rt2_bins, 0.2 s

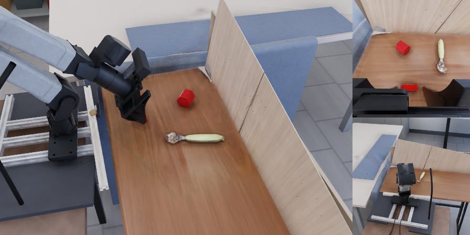R 204 50 23, 70 3 -71, 5 -100 0, 73. Camera 170 -684 705, 13 71 -70, 98 -19 0

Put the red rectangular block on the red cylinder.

0 129 128 125 128 128 128 4
